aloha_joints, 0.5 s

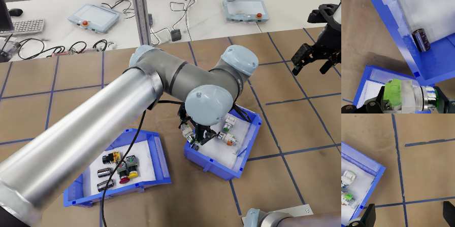R joints 61 -88 91 -89 -92 -23, 486 -498 297, -10 2 -99, -10 -100 -1, 88. L joints -132 -118 -75 -94 100 21, 390 -95 182, -9 32 -94, -91 -41 -5, 64. Camera 152 2 772, 48 -8 -87, -17 -99 0
[-2.309, -2.062, -1.303, -1.644, 1.748, 0.375, 0.73, 1.067, -1.533, 1.596, -1.554, -1.598, -0.405, 1.00]

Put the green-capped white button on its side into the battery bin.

[-2.374, -2.345, -1.021, -1.634, 1.544, -0.118, 0.28, 1.067, -1.533, 1.596, -1.554, -1.598, -0.405, 1.00]
